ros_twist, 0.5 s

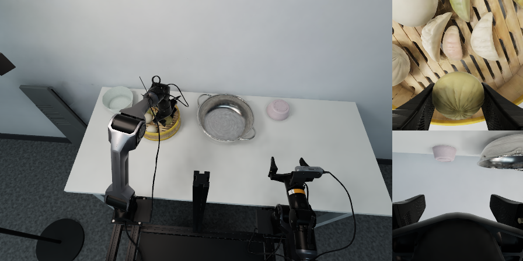R 186 -297 187, 97 1 -25, -3 100 -5, 99. L 407 202 69, 4 -1 -100, 83 -55 4, 49. Camera -188 26 981, 52 3 -86, 8 -100 1

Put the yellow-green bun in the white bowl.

right_twist: {linear: {x: 0.000, y: 0.000, z: 0.000}, angular: {x: 0.00, y: 0.00, z: 0.00}}
right_gripper: {position: 0.099}
left_twist: {linear: {x: 0.001, y: -0.001, z: 0.035}, angular: {x: -0.01, y: -0.07, z: 0.01}}
left_gripper: {position: 0.038}
